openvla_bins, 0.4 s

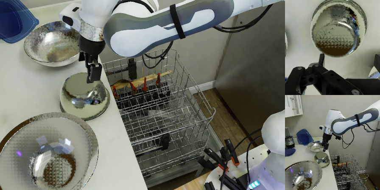R -177 -73 783, -31 55 78, 38 82 -43, 85. Camera 759, 0 -62 -79

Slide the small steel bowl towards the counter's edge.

126 118 139 120 133 132 247
